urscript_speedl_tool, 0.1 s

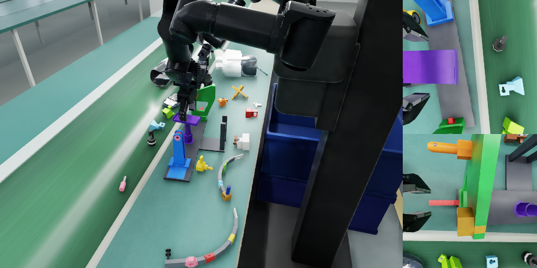R 4 694 1310, -4 96 -26, -99 0 16, 32. L -57 647 1060, 0 100 -1, 34 1 94, 85. Camera 788, 0 57 82, 100 0 0

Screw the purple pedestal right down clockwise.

speedl(in_tool([0.000, 0.000, 0.000, 0.00, 0.00, 0.00]), a=5) # right
rq_move(178) # right
speedl(in_tool([0.003, -0.005, 0.016, 0.02, -0.02, -1.41]), a=5) # left
rq_move(52) # left
